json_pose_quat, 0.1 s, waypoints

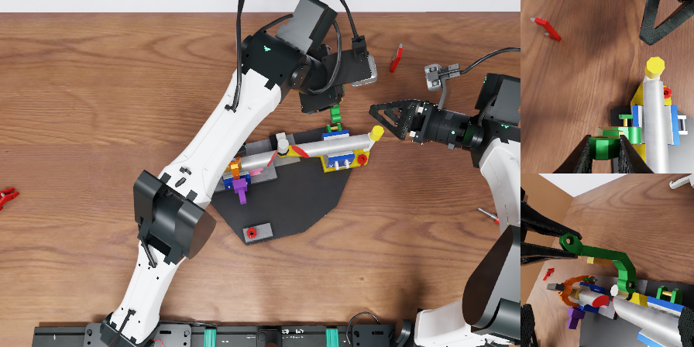R 401 -201 202, 45 83 -34, 38 -52 -76, 90. L 438 -117 214, 21 -59 -78, -98 -17 -14, 17. Camera 41 24 908, 32 0 -95, 0 -100 0
{"right": {"position": [0.401, -0.201, 0.202], "rotation": [0.485, -0.818, -0.051, -0.304], "gripper": 0.090}, "left": {"position": [0.438, -0.117, 0.214], "rotation": [0.160, 0.706, -0.626, 0.292], "gripper": 0.017}}

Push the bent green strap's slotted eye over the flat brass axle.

{"right": {"position": [0.397, -0.210, 0.190], "rotation": [0.470, -0.810, -0.091, -0.339], "gripper": 0.091}, "left": {"position": [0.446, -0.125, 0.196], "rotation": [0.148, 0.705, -0.627, 0.298], "gripper": 0.000}}
